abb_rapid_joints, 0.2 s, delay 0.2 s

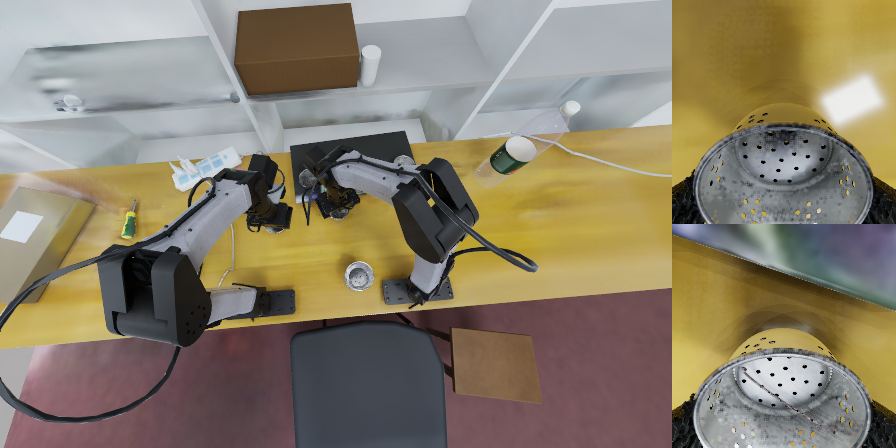R joints 38 110 75 -56 0 16, 269 -20 44, -1 -1 -100, 36 -93 0, 74. L joints -13 86 53 -57 0 -4, 232 175 67, 1 0 -100, -17 -99 -1, 74. Camera 0 0 700, 32 -1 -95, -9 -100 -2
T_ROB_R: MoveAbsJ [37.9,109.8,75.1,-55.8,-0.2,16.3], vmax, fine, tool0;
T_ROB_R: g_MoveTo 73.9;
T_ROB_L: MoveAbsJ [-13.4,85.6,52.7,-56.7,-0.3,-4.4], vmax, fine, tool0;
T_ROB_L: g_MoveTo 73.7;

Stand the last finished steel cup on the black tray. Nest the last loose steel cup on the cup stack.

T_ROB_R: MoveAbsJ [33.7,105.8,77.2,-62.2,-0.2,14.3], vmax, fine, tool0;
T_ROB_R: g_MoveTo 67.3;
T_ROB_L: MoveAbsJ [-26.2,79.3,55.9,-66.7,-0.1,-12.6], vmax, fine, tool0;
T_ROB_L: g_MoveTo 66.6;
